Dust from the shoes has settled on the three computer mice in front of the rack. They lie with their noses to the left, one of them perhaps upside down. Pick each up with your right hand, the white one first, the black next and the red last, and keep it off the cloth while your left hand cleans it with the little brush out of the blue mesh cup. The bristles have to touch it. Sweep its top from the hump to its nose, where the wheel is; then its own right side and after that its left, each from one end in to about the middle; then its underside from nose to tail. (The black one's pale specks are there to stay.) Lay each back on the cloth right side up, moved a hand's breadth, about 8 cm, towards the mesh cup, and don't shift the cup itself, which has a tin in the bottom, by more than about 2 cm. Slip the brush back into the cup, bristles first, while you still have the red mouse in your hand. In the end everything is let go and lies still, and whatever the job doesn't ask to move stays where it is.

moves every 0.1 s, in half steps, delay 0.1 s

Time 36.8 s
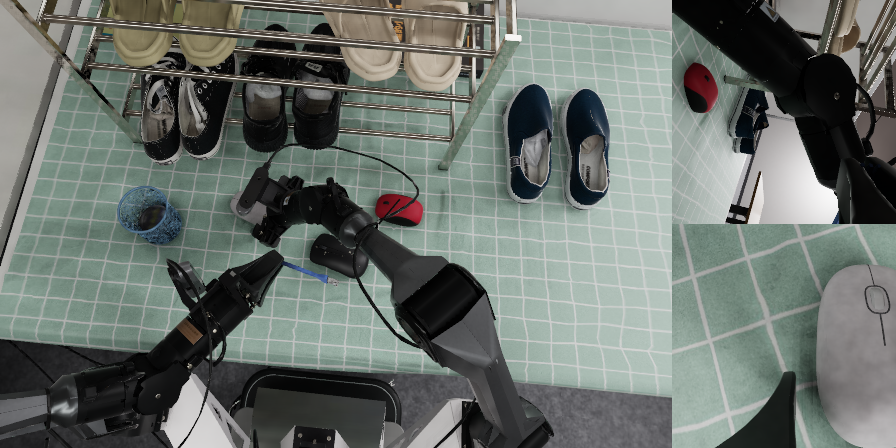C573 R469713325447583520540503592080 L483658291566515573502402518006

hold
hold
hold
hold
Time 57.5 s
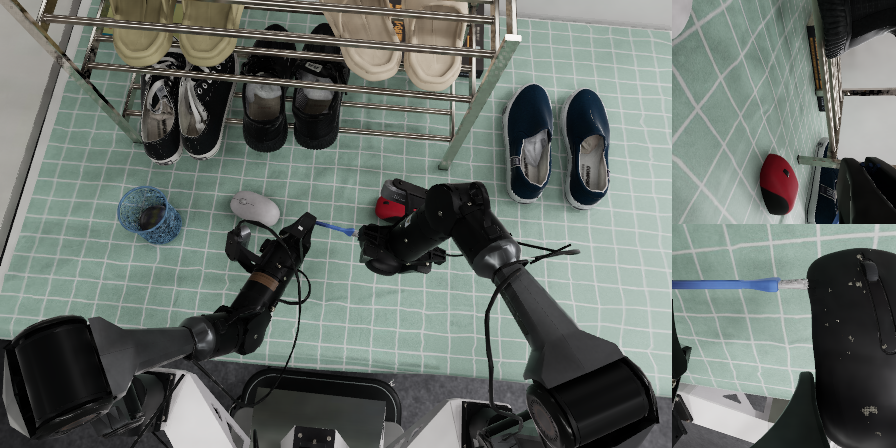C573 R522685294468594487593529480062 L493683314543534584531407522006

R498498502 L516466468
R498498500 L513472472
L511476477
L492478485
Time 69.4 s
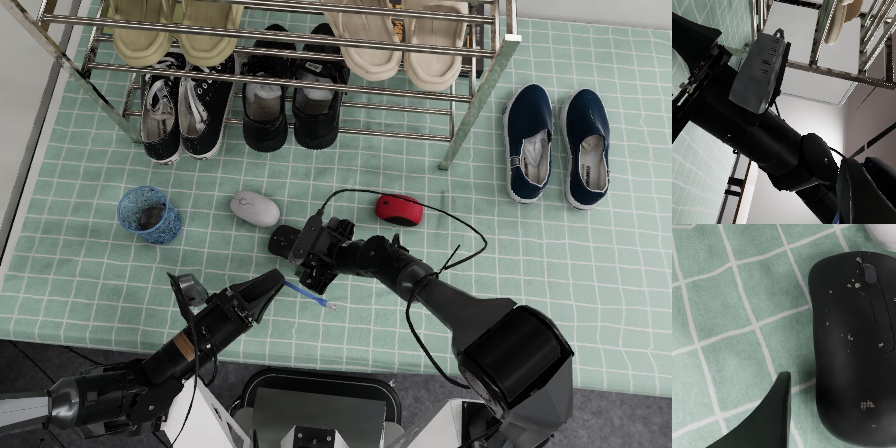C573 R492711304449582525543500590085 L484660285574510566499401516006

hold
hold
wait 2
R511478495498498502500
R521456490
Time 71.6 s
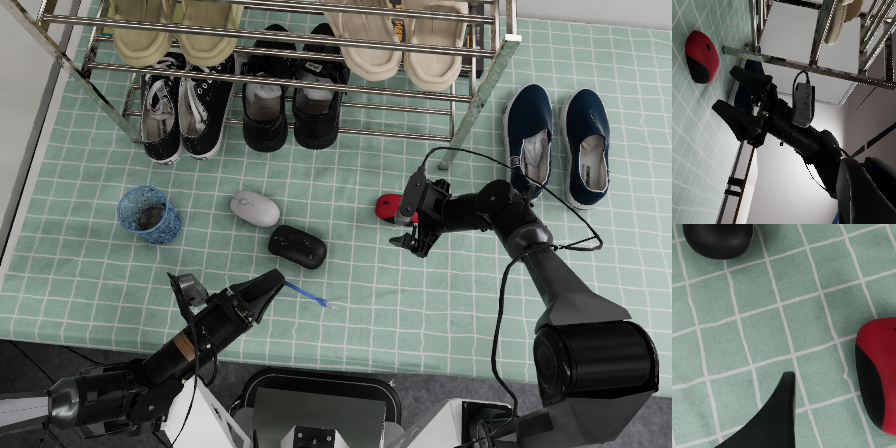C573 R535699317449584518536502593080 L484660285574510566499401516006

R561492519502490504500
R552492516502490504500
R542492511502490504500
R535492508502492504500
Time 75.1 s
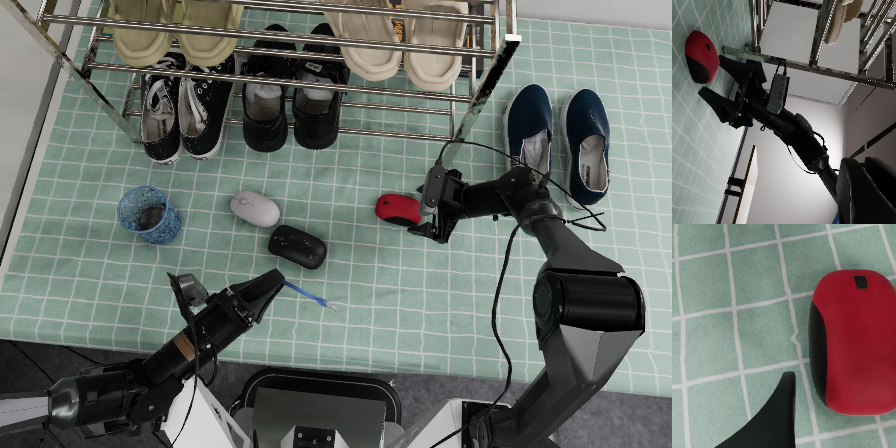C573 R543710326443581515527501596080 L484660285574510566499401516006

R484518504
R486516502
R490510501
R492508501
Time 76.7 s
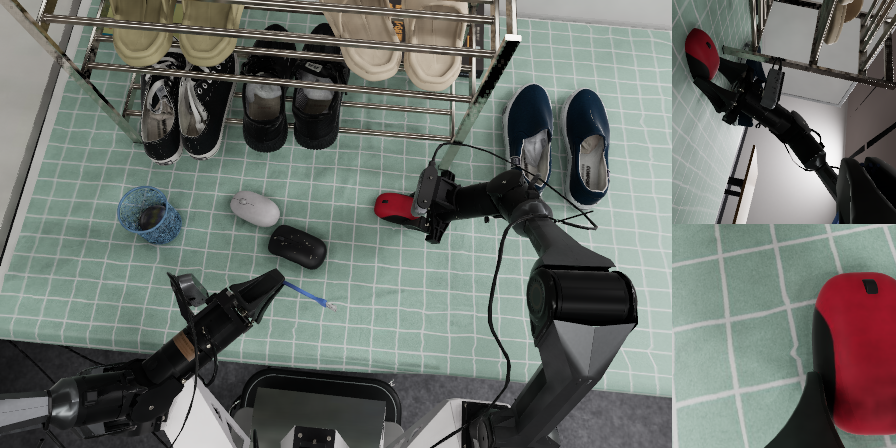C573 R541713326443581516528501596055 L484660285574510566499401516006

hold
R500478498 L510494513505502506496
R498456500500498500490 L519486524511504509496
R493434489492502499490 L527488539516506516496
R485414476488506497490 L530500549517506524496
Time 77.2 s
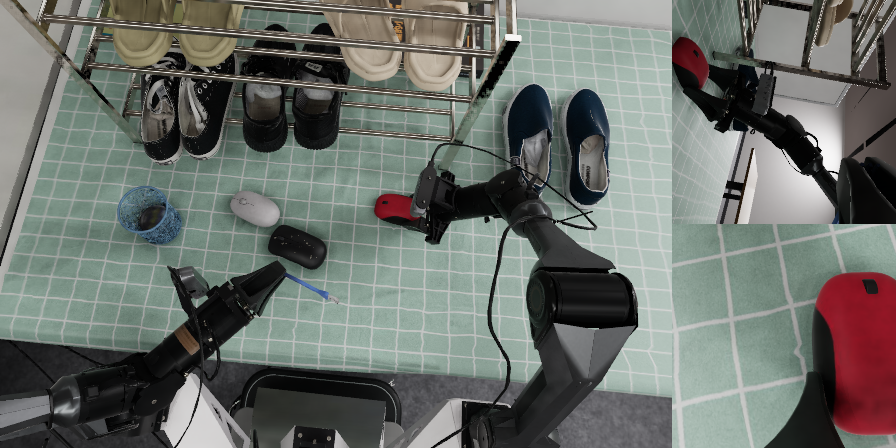C573 R541711325445582514529502596055 L485657289574507567501400509006

R483418478488508499490 L523506542511506523496
R480434466481512496490 L522510550511508525496
R477450454475516493490 L523514564513508529496
R482462464479514494490 L520512548509506523496
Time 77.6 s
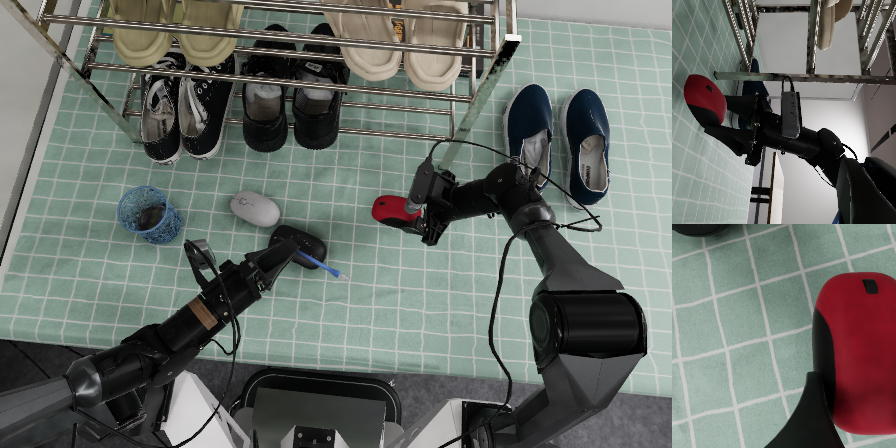C573 R537702319449586509536511593055 L489658299574512566516401500006

R479462458477516495490 L522516550509508523496
R476460450475518491490 L523518560509510525496
R483462460481516492490 L520518552506510519496
R477454454479518490490 L526516549508516519496
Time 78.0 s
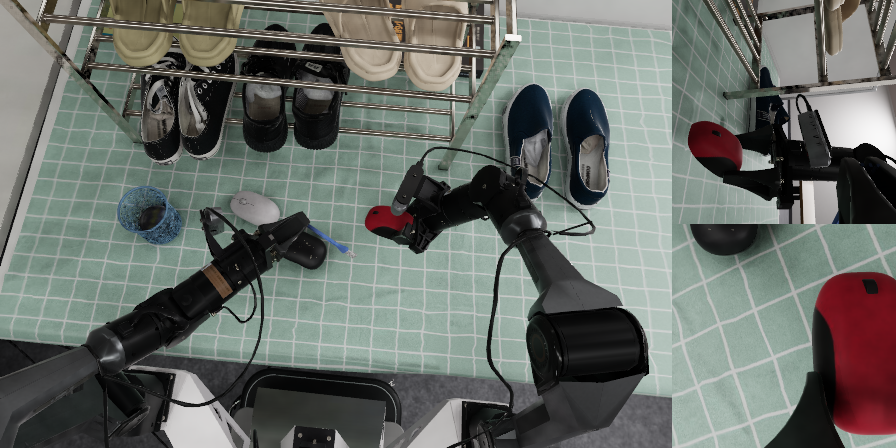C573 R533698312455589502545521587055 L493659308576517563528404492006

R474446447477520491490 L532518553508520519496
R479450456481518492490 L527514541508516515496
R479452454481518492490 L531508525507520509496
R481456456481516492490 L534502516507522507496
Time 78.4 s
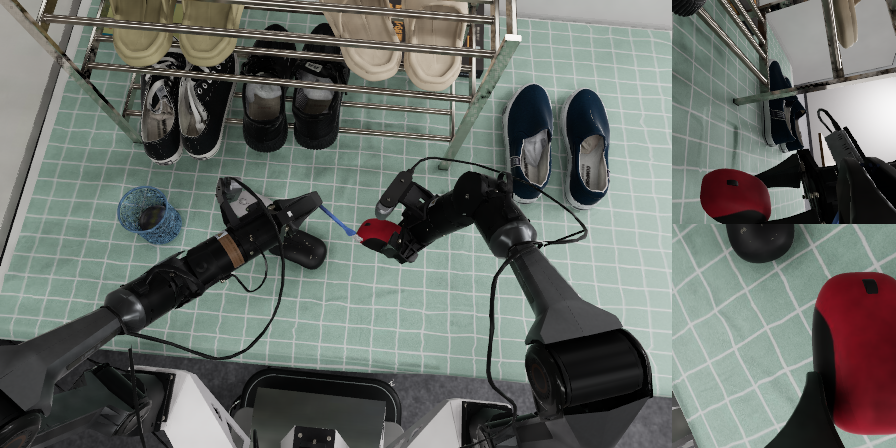C573 R529694305460592497554527580055 L497661315579521557535408485006

R481458458483518490490 L536500512505524506496
R487464471489512493490 L525500507502516504496
R490466479491510495490 L524502501502516502496
R492466483494510497490 L526502499502518502496
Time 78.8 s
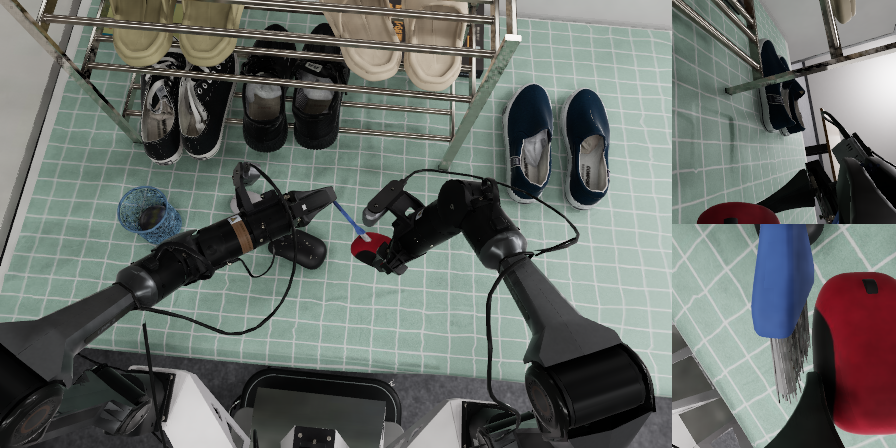C573 R526691298465593490562531572055 L503661317585522548536410477006

R494466483496510496490 L526500497502518502496
R494466485496508496490 L524500495500516502496
R497470488498506498490 L518500496500512500496
R497474494 L514502498498512502496
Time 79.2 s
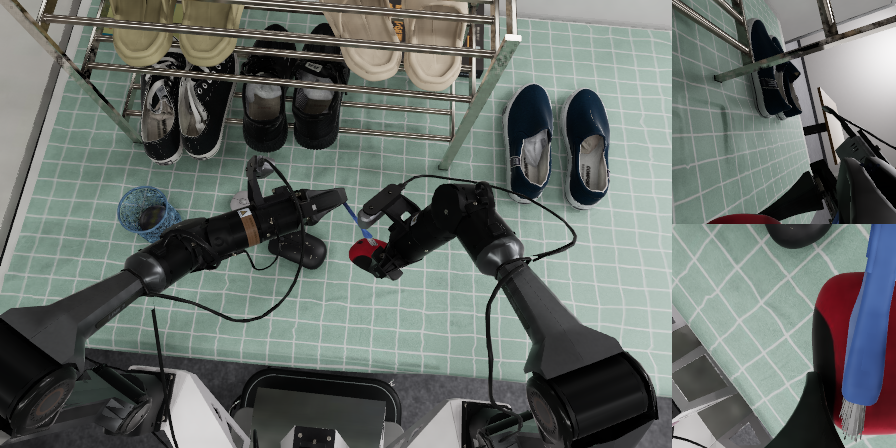C573 R525688295467594488567532567055 L507661316589522539535411471006

R500476500 L514504498498512502496
R500478502 L514506498498512502496
R502480504 L514506496498512502496
R502480504 L508504499498506502496
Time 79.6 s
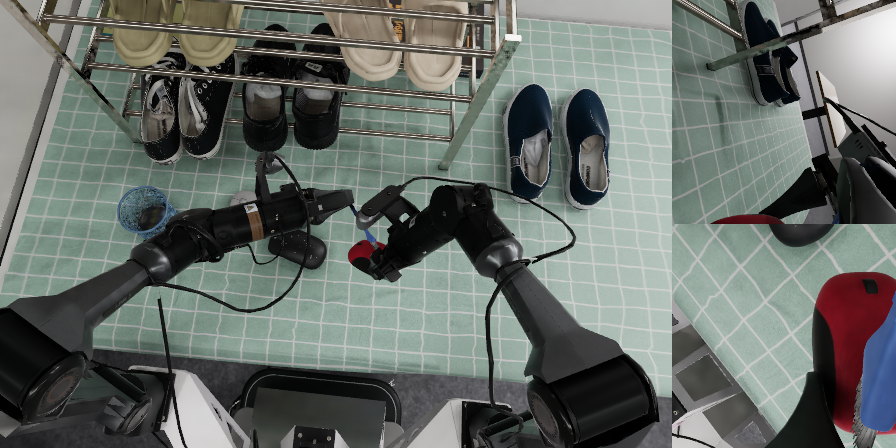C573 R524688294467594488568532566055 L510662315592524532534411468006

R502480504
R502482504
R500488504
R502494502
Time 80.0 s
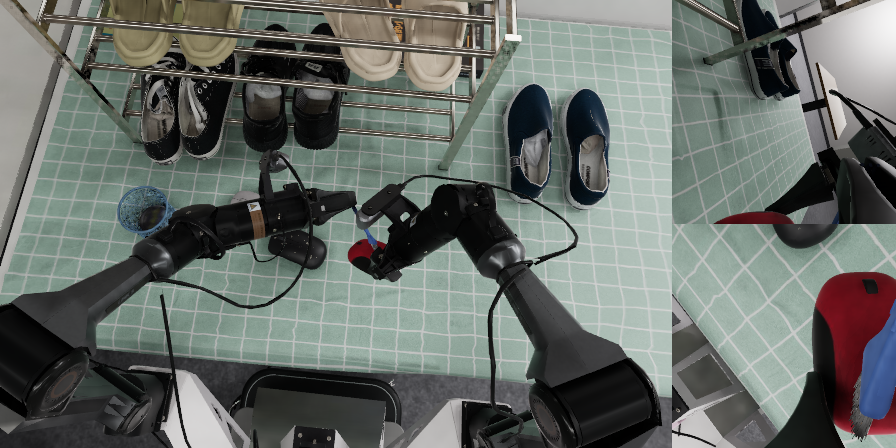C573 R524686294467594489567532567055 L511662315592524530534412467006

hold
hold
hold
hold
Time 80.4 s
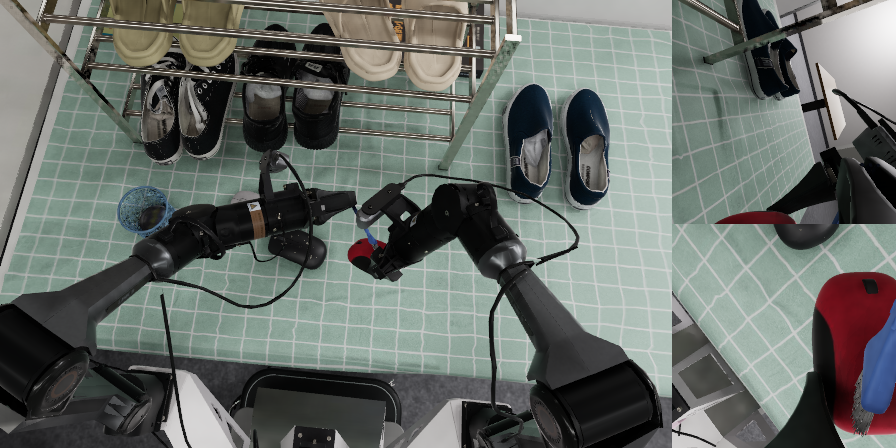C573 R524685294467594489567532567055 L511662315592524530534411468006

L505508506
L511516509502498500496
L515522510
L519522510504498502496
L516520500
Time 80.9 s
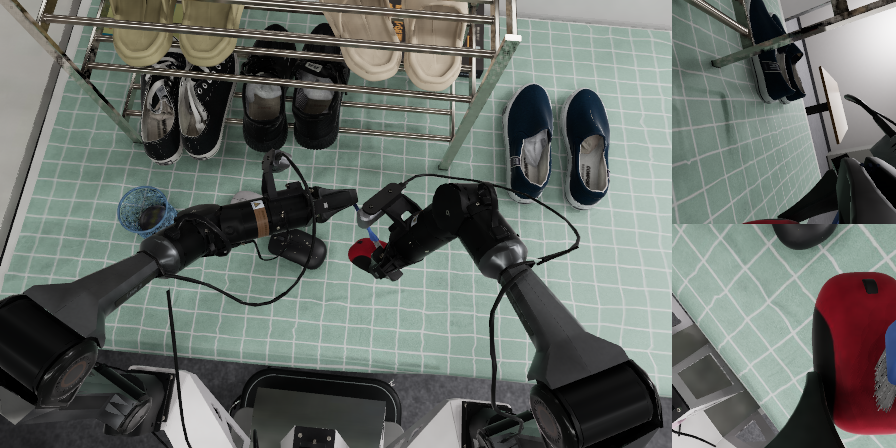C573 R524685294467594489567532567055 L512665317592525532535411469006

L509520493
L496518498
L484520502
L475528507
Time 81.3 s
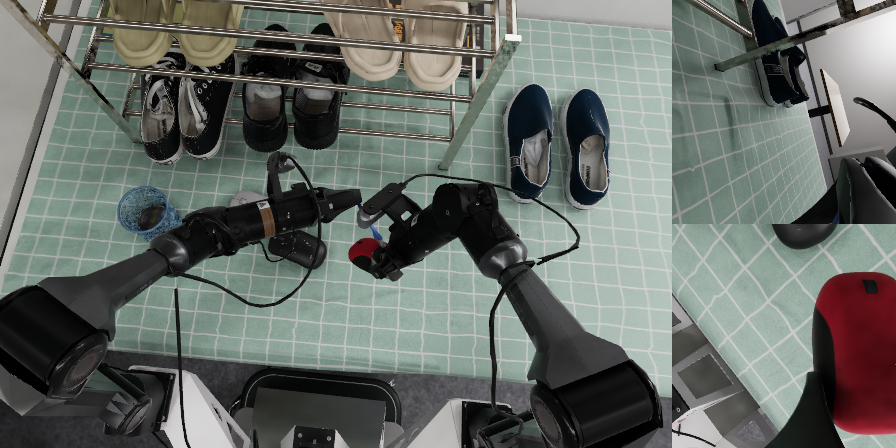C573 R525685294467594489567532567055 L513667318591524533534412468006

L467536510
L465538510
L466540506
L468542502
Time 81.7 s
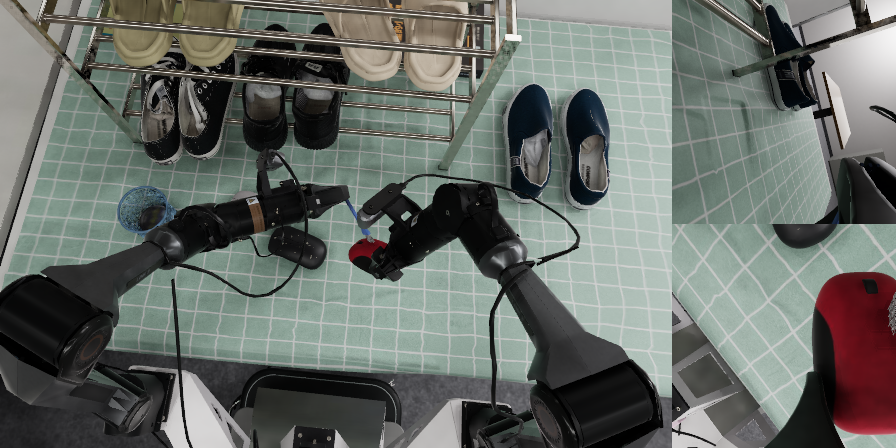C573 R525686294467594489567532567055 L507673322591524533535412469006

L470542499
L477538495
L483530494
L478512504
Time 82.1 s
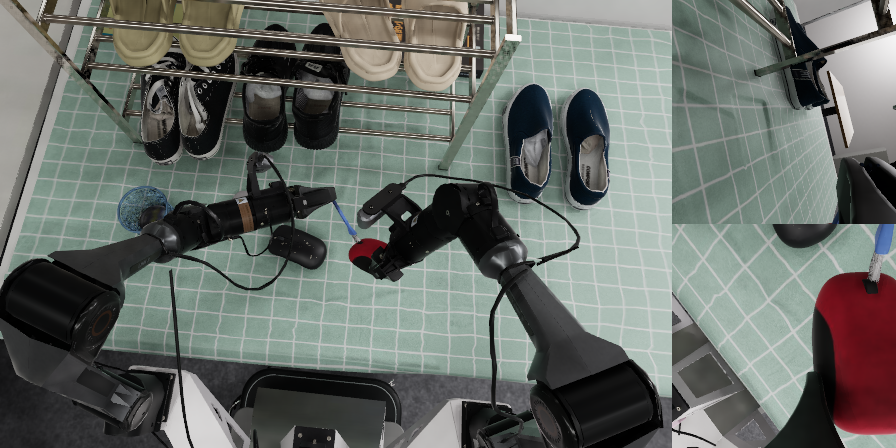C573 R525686294467594489567532567055 L503679323591525533535412469006

L470500516
R498500502515460504490 L454500503494492497496
R498500502529418509490 L442500487483482492496
R498500502542388511490 L446506466477476489496
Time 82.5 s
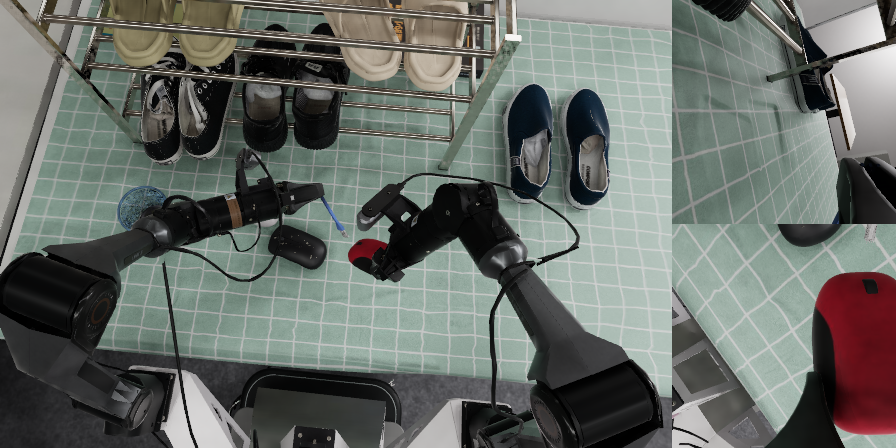C573 R525685294467594489554528580055 L496681325590526536537411474006

R500500500544378511490 L453502457474472487496
R500502498529416507490 L471494471485480490496
R500504498525424505490 L484496470485486490496
R502506496523428505490 L494500466485490490496
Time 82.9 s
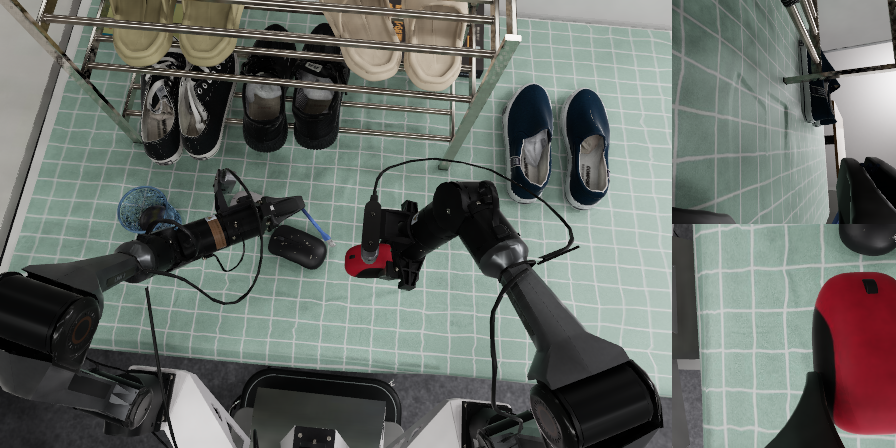C573 R525685295466594491506512599055 L489683321586527544535407489006

R502506496523426505490 L498502462483490490496
R502506496517442504490 L500498468487494491496
R502506496512456503490 L503496473489496491496
R502506496508466501490 L505496475491498493496
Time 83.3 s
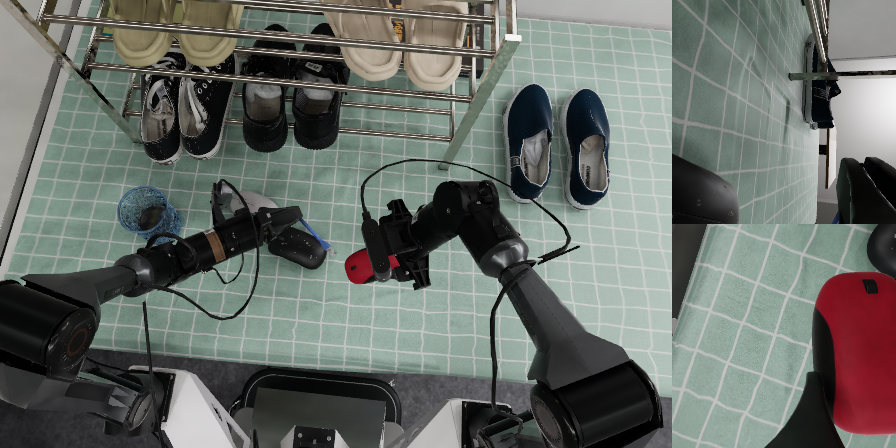C573 R525685296466594491471499596055 L488684316584529546532405500006

R502506496506468501490 L507496473493500493496
R502506496506470501490 L507496473493500493496
R502508496506470499490 L505496475493500493496
R502508496506472499490 L505494475493500495496
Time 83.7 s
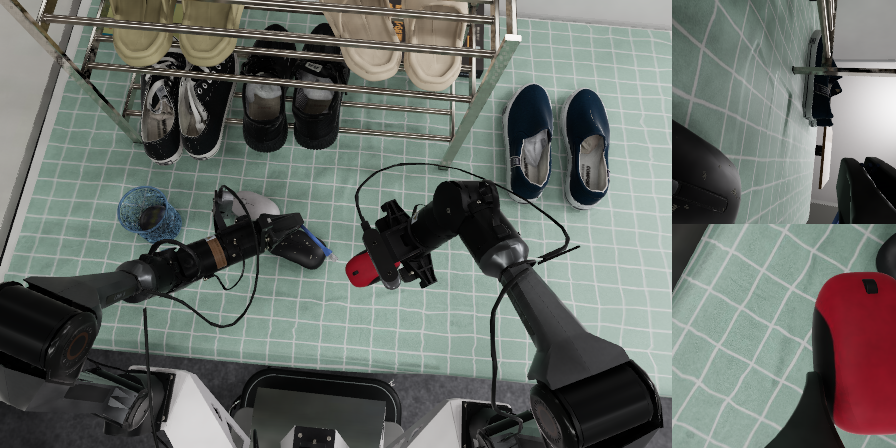C573 R525685296466594491454491589055 L489686313584530545530405506006

R501508494502480500490 L506492481497500494496
R499508494498488498490 L504490485
R499508494496494498490 L503492490
R499508494496496498490 L501492490
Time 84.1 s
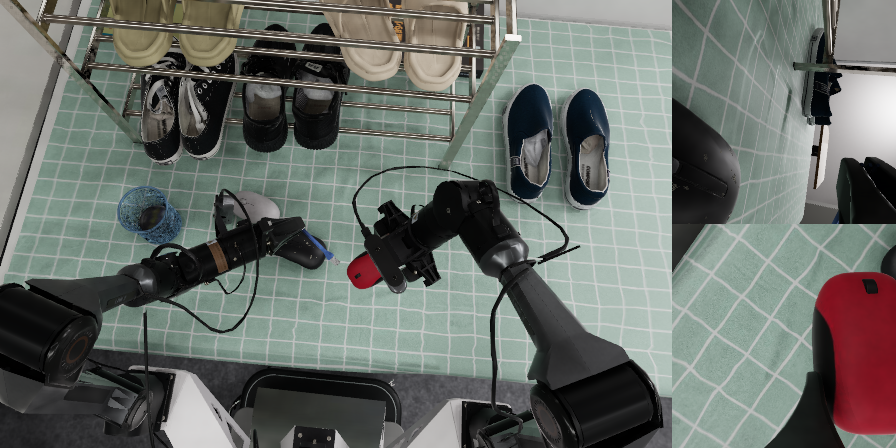C573 R525685296466594492448489585055 L489686312584529545529405508006

R499508494496496498490 L503492490
R499508494496496498490 L503492490
R499508494 L501492492
R500506496 L502494496
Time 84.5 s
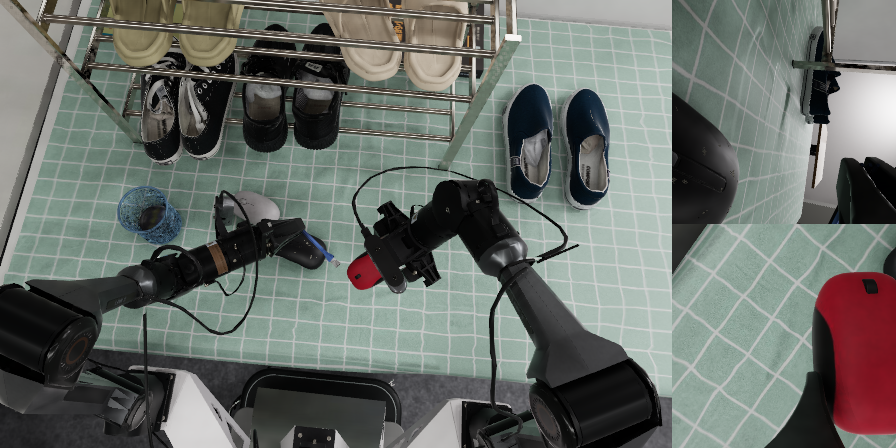C573 R525685296466594491448490585055 L489685312584529545528404508006

L500496498
hold
hold
hold
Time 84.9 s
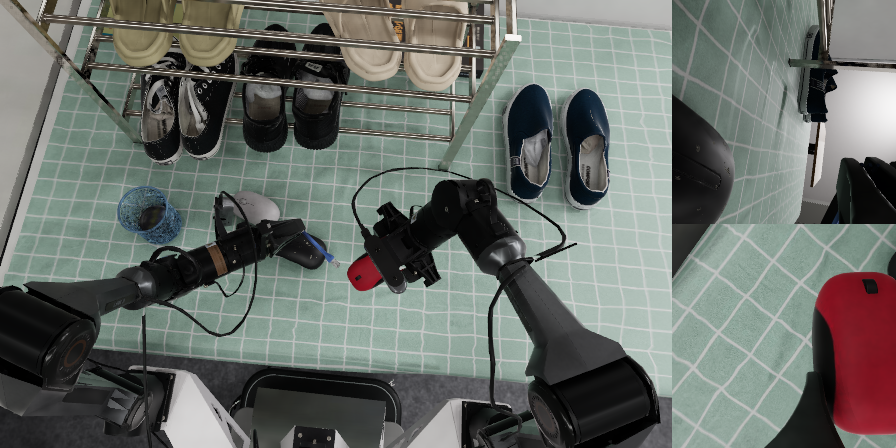C573 R525686296467594490447490584055 L490685311585528545527404507006

hold
L513500494
L525498491
L529498489
L523500493
L519500506
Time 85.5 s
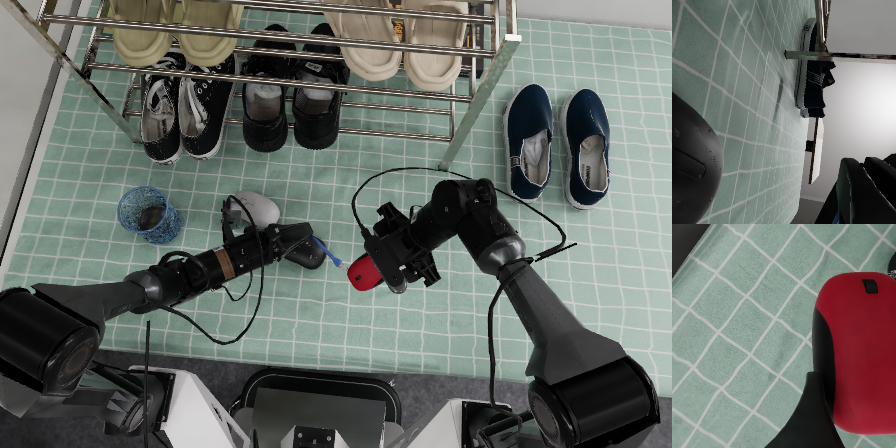C573 R525686296467594490447491584055 L494684309585527545527404507006

L518496516
R496498500 L525490525
R494496499 L532486531
R494496499 L536488530
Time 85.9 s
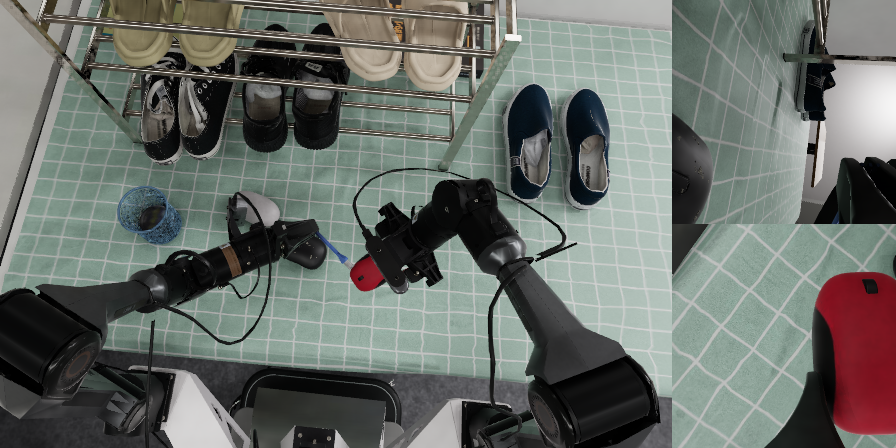C573 R526686296468594489446491584055 L496683311585527546528404506006

R494498501 L537492526
R496498502 L533500520
L526504515
R500500504 L507506525
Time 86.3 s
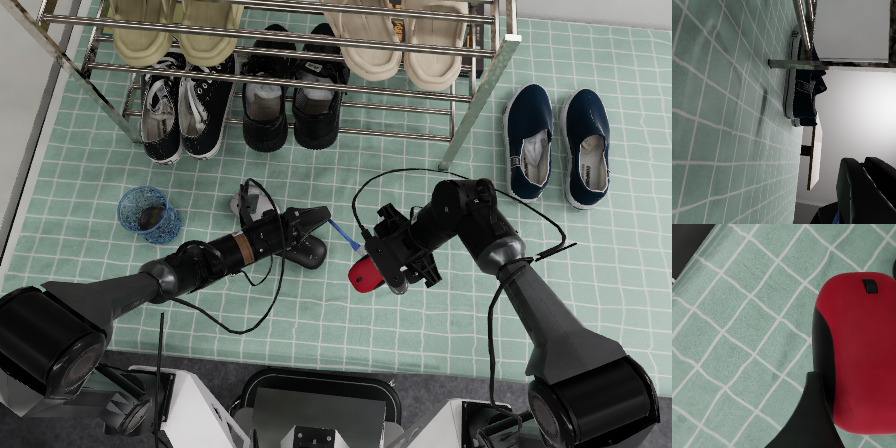C573 R525686295467594488447492584055 L501679315585526546527404505006

R500500504 L490506537
R500500504485542496490 L476498533498486502496
R502500502469586490490 L467490526500472502496
R502500502458616487490 L462490516502464502496
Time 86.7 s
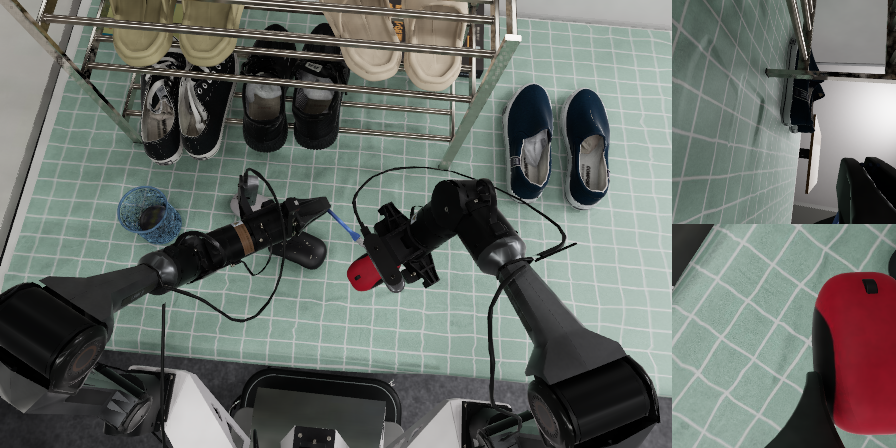C573 R525686295467594489463498593055 L499678320582526550526404507006

R502500502454628485490 L459490509502462502496
R502500500452630485490 L460500503502462504496
R504500498452630485490 L462508500501464506496
R504500498452630485490 L468518500499466510496
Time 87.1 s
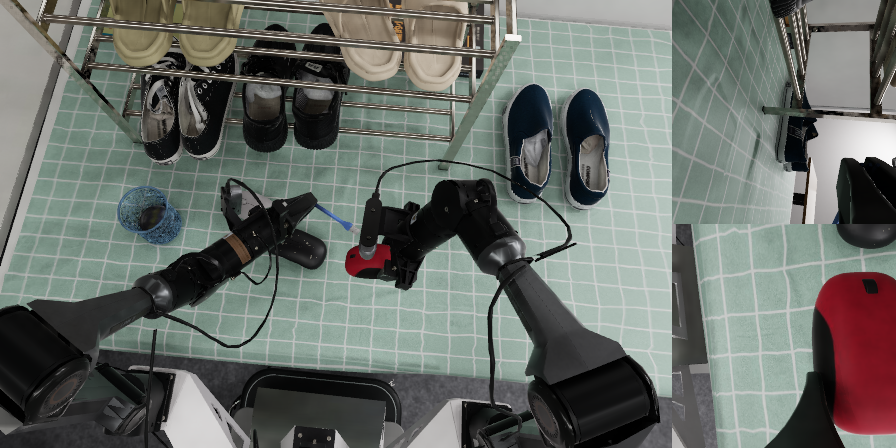C573 R525686295467594488535524591055 L493676320570525567525404510006

R504500498452630485490 L474526499499466510496
R504500498456622487490 L487534495499470512496
R504500498462606488490 L495536494501476510496
R504500498471588489490 L499536494501480510496
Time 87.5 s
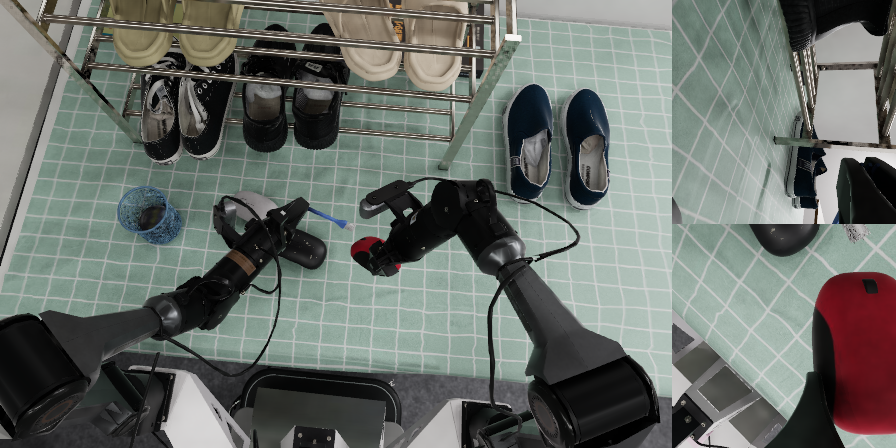C573 R524686294467594487582535546055 L490679319558527577528405513006

R502498498481556494490 L500528498501486508496
R504498498487538495490 L504524496501492506496
R504498498492530497490 L506522495501494506496
R504498498491532495490 L509520491500494504496
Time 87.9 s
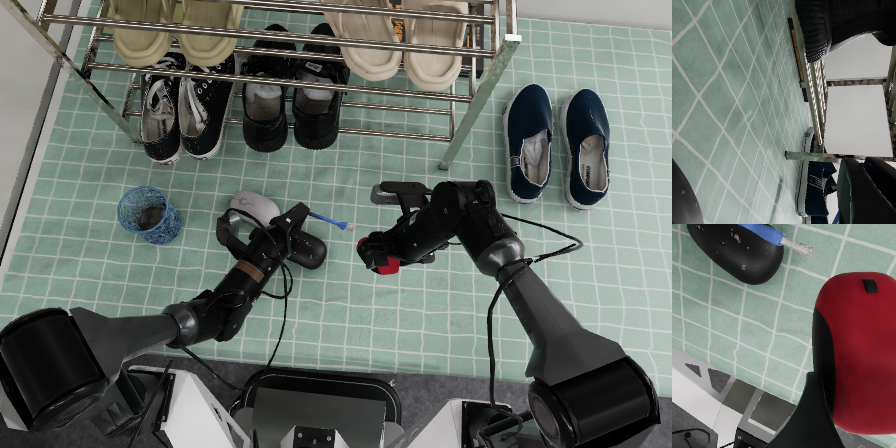C573 R524685294467594487593534512055 L490682318551528581530406514006

R504498498489532495490 L509520491500494504496
R506498497489532495490 L509520493500494504496
R506498499494524497490 L509516495500496504496
R506498499496514496490 L508510499
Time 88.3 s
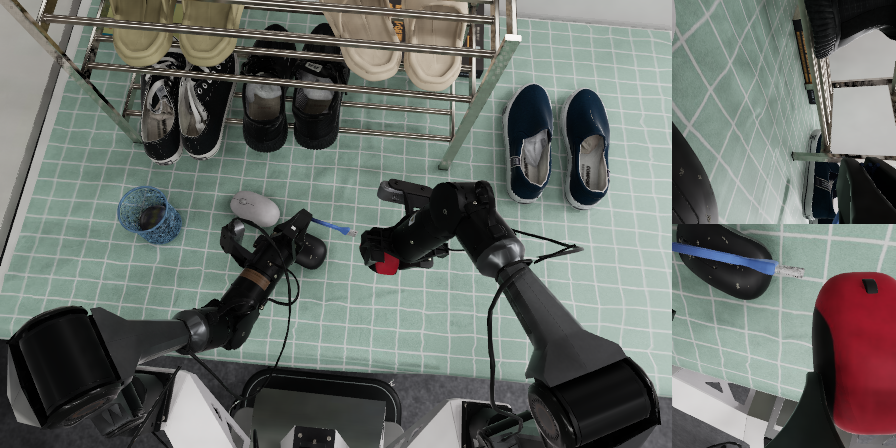C573 R523685294467593487594532491055 L491685316548529583532406514006

R506500499500506498490 L506506501
R506498499 L506506503
R506498499 L508506503
R506498499 L508506503
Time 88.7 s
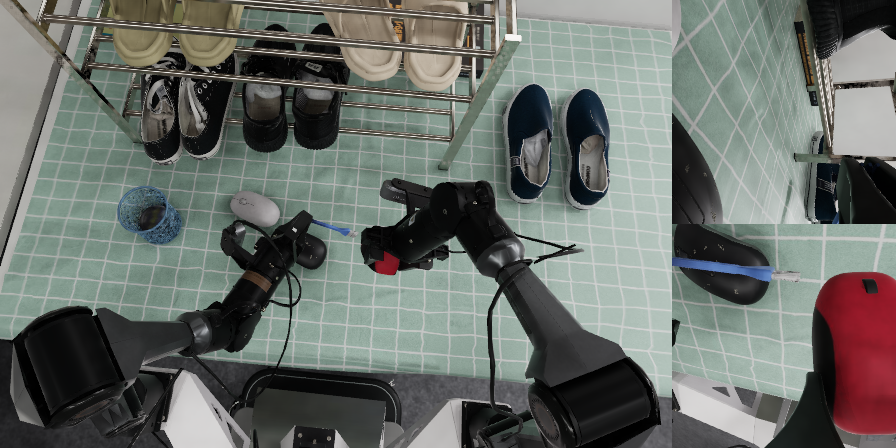C573 R523685294467593487594532489055 L491685316547529583532406514006

R506500499 L506504501
R506500499
R504502500
hold
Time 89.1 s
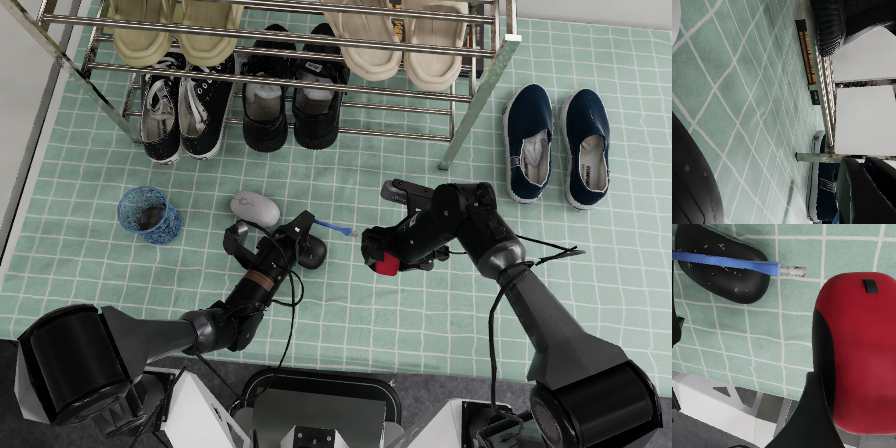C573 R523685294467594488594532489055 L492686316547529583532406514006

hold
hold
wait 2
L510500497
L521502492
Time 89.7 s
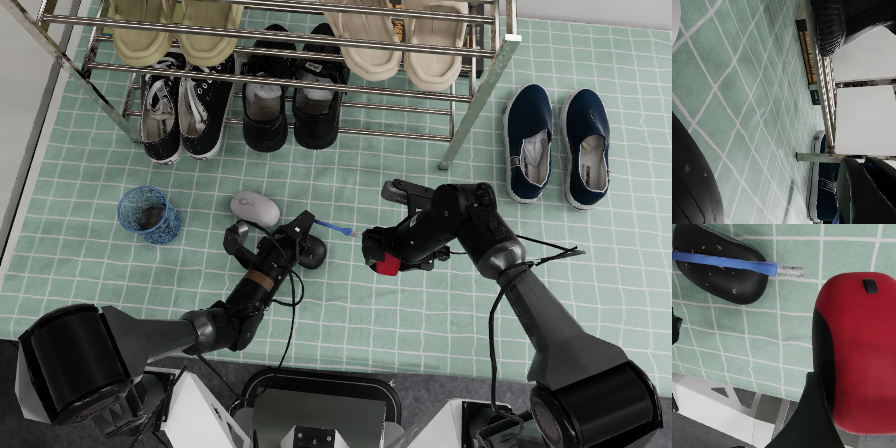C573 R524685294467594488594532489055 L492686316547529583532406514006

L525500489
L521498490
L511490487
L502486484
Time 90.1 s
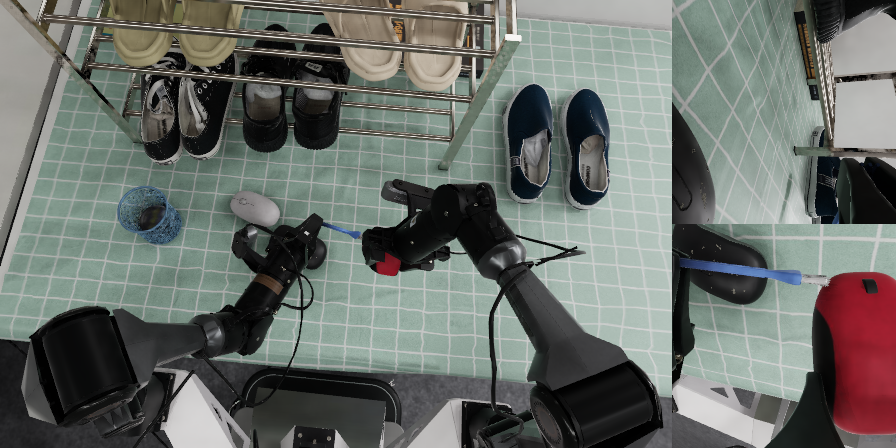C573 R524685294467594488594531489055 L496686314547529584532406515006

L501478476
L501470470
L502468464
L504472461
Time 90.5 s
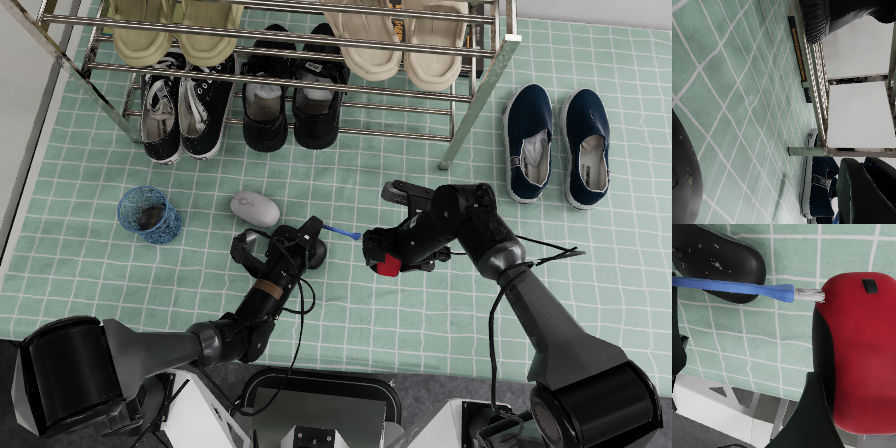C573 R524685294468594488594531489055 L496682312546528585532406514006

R498498502 L506478465
R498496502 L505486469
R498496502 L486486482
R496498502 L469484490
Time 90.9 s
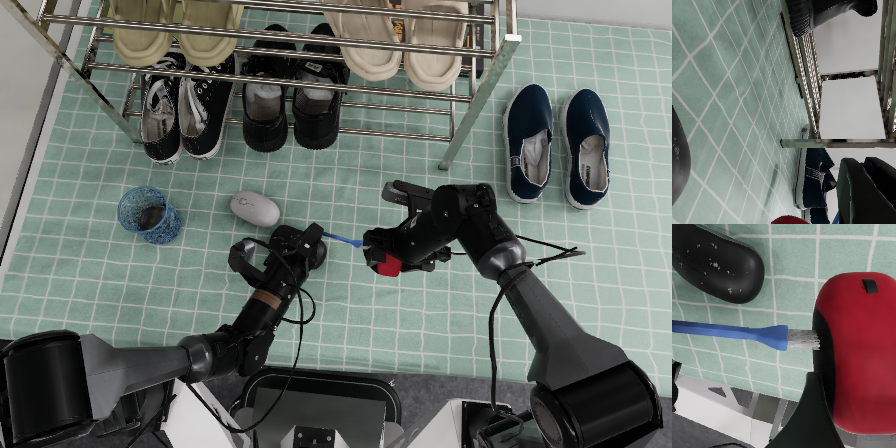C573 R524686294468594488594531489055 L496677308546528584532406514006

R479488496502500516490 L445488492485496492496
R463480492505502528490 L429494494476488485496
R453472491508504537490 L418498491467482478496
R453468493509508541490 L414504488463480472496
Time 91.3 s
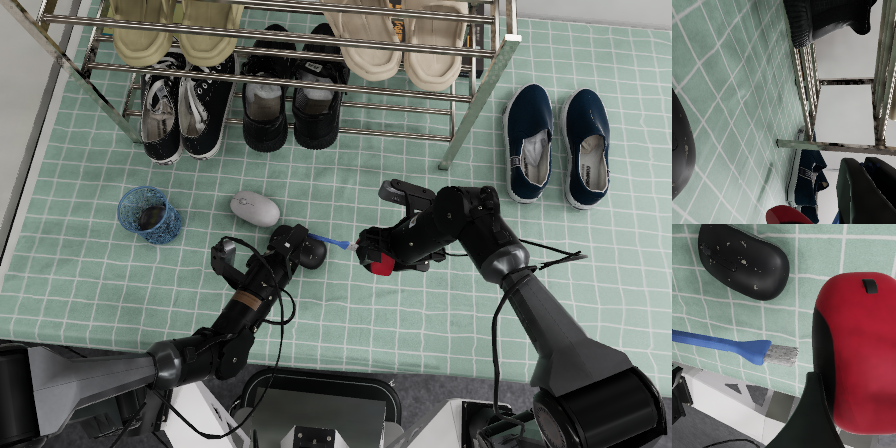C573 R520683294459591490591540490055 L488675306545531584526406521006

R458464499513510543490 L418510485462480470496
R460460503515514543490 L426514484462480468496
R465458508517518540490 L445518492464482466496
R469454512517520540490 L462522500466482466496
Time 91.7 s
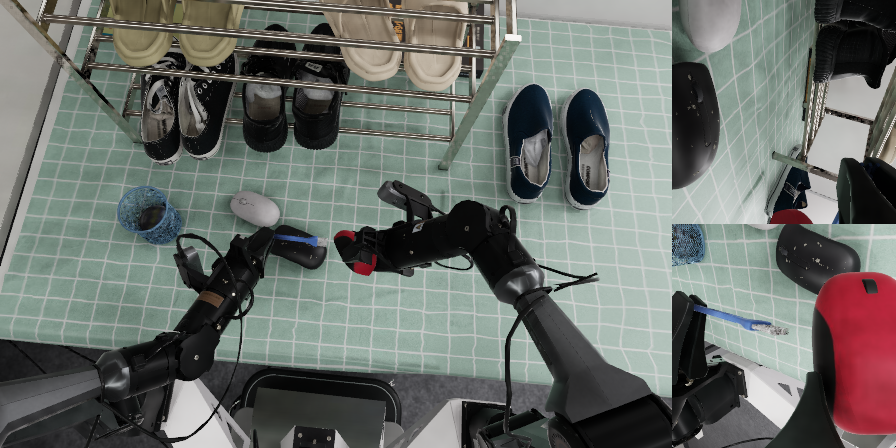C573 R512676293438578501578562489055 L476675305541540582506409541006

R480454516518524538490 L489522511468482463496
R488454521520526536490 L508518519472484463496
R499460522518528530490 L527512521476488465496
R504468522513524525490 L535508520480492468496
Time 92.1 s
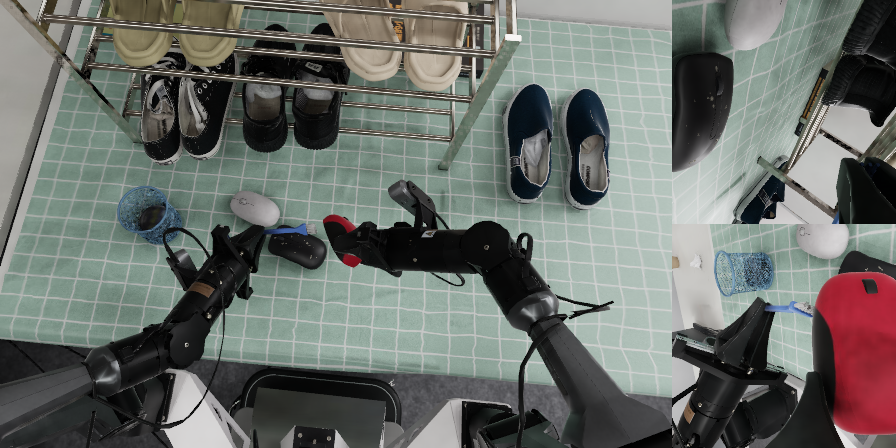C573 R508668296424562518561578488055 L473678308540545580483418554006

R508478517510520519490 L532506516485494474496
R510484513508516513490 L525504511488496479496
R509490509505512509490 L521504508490498483496
R509494507503510508490 L519502506492500487496
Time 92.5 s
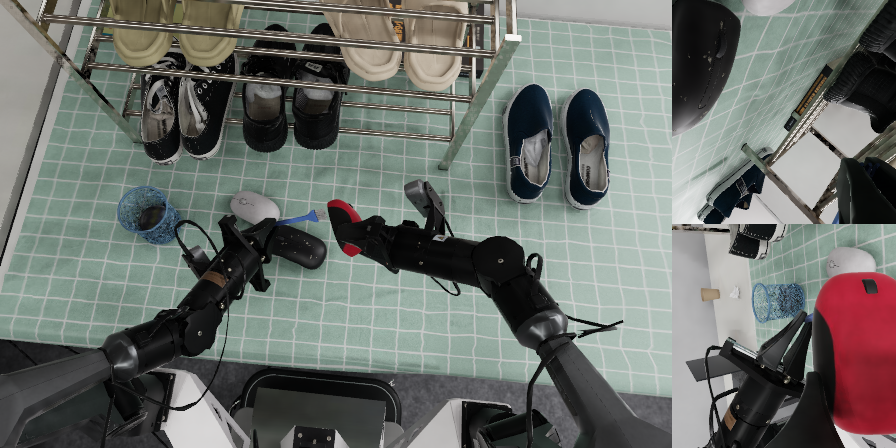C573 R508663299421552532550585487055 L478678311543544579467427559006

R509496505503510506490 L519502504493500489496
R511496505503510506490 L519502504493500489496
R511496505503508506490 L519502504493500489496
R506498503502506504490 L514504502493500491496
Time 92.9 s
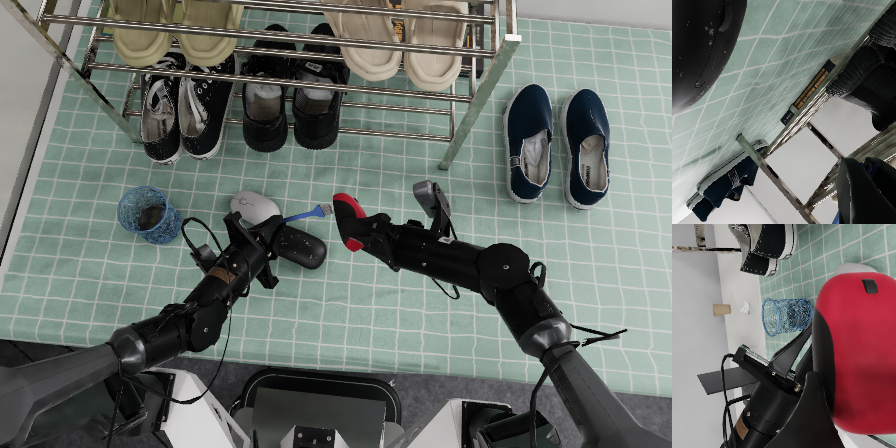C573 R509662300421549537547587486055 L480678312545544578463430561006

R506500501 L508504499495500494496
R504504500 L502504500
R502504496 L500504500
R502504496 L500504500
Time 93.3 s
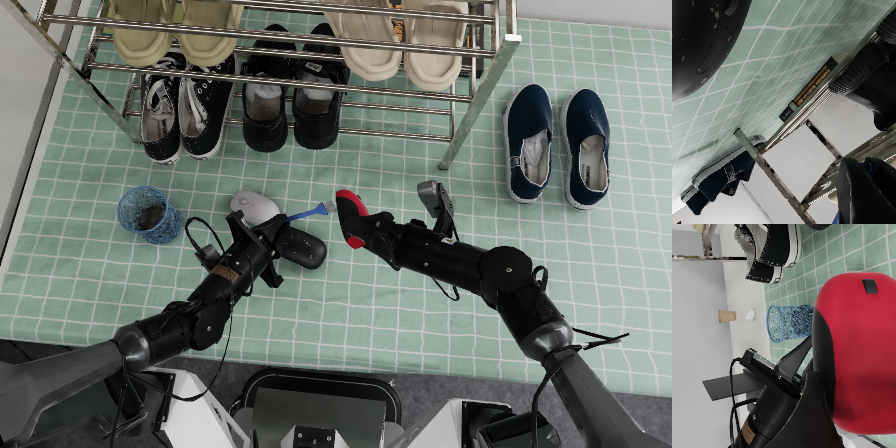C573 R510661301421547540546588486055 L482678312546543578460432562006

R502504496 L502504498
R502504498 L500504498
hold
hold
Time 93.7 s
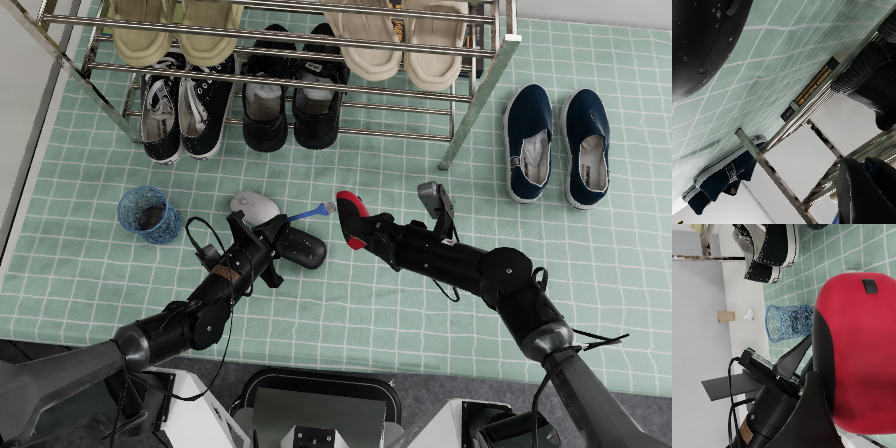C573 R510662301421548540546588486055 L482678312546544577461432562006

hold
hold
hold
L511494505
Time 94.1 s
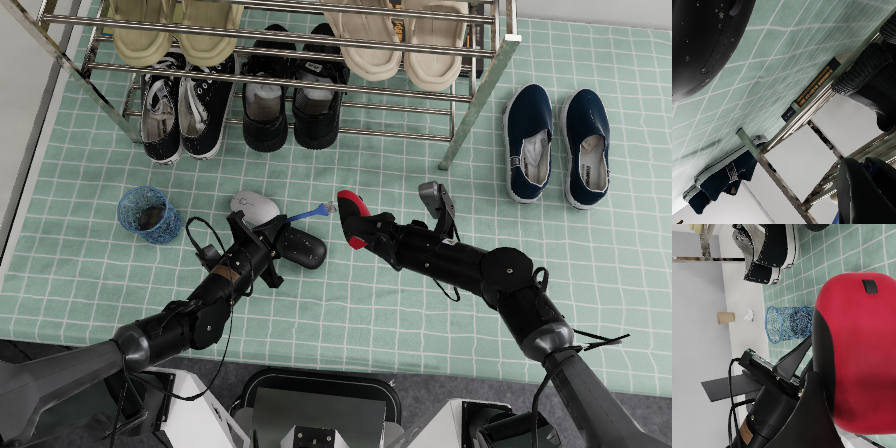C573 R510662301422548540546588486055 L482678312546544577460433562006

L523488509
L527484511
L527486507
L521490490
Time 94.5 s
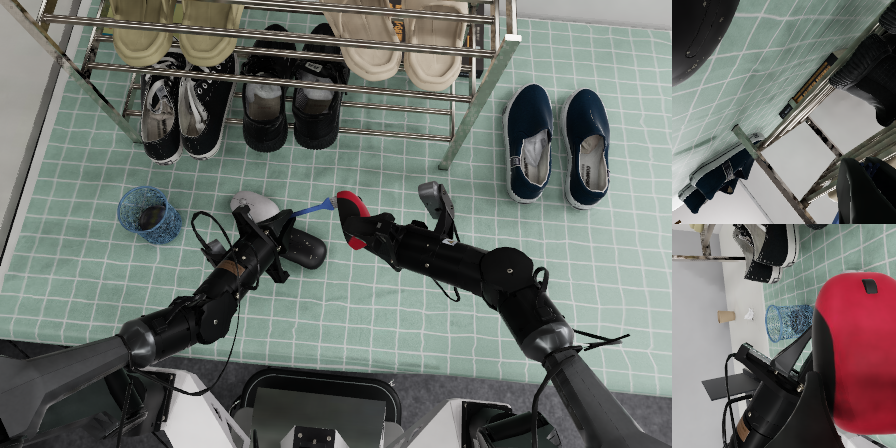C573 R510662301421547539546588486055 L485676314546544577460433562006

L515492474
R498502496 L513488458
R496500496 L511480452
R498502498 L508476447
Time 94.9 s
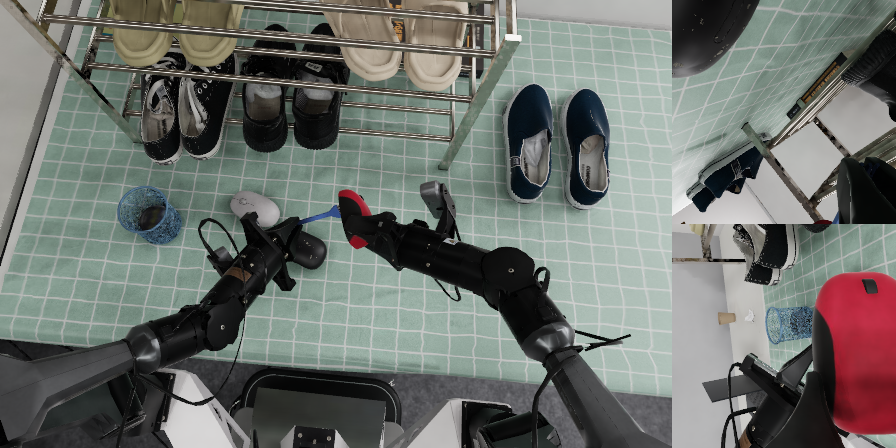C573 R511662301422547540546588486055 L487677309545546576461434563006

R498502496 L508474445
R496502496 L508474445
R498502496 L508474445
R498502498 L507476453
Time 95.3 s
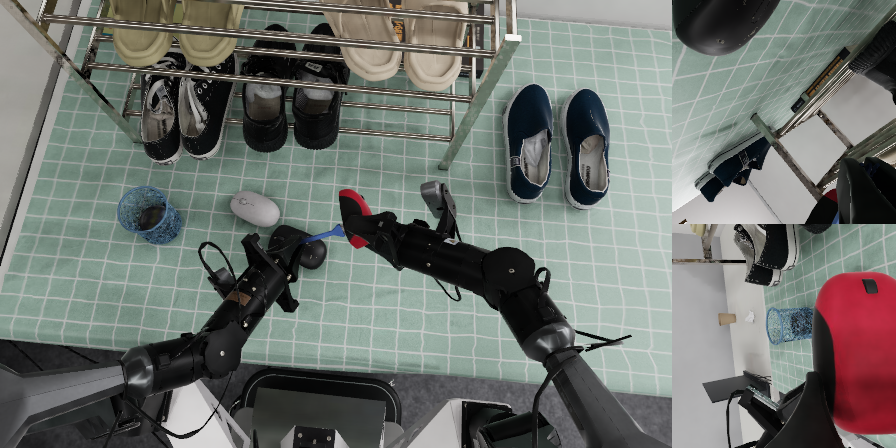C573 R511662301422547540546588486055 L488675300545546577460433563006

L506478463
L493486471
L483494476
L475500479
